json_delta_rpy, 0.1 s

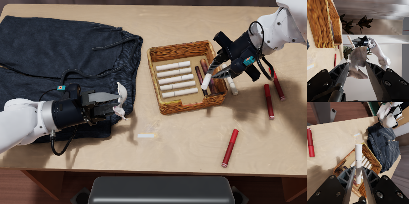R 475 -133 152, 0 59 -81, 49 70 51, 14. L 388 93 155, 14 -98 13, -2 13 99, 38. Camera 8 3 851, 48 1 -88, 0 -100 -1

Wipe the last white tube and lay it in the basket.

{"right": {"position": {"x": -6.9, "y": 12.0, "z": 5.9}, "rotation": {"roll": 2.5, "pitch": 2.3, "yaw": -2.0}, "grip": 0.00}, "left": {"grip": 0.00}}
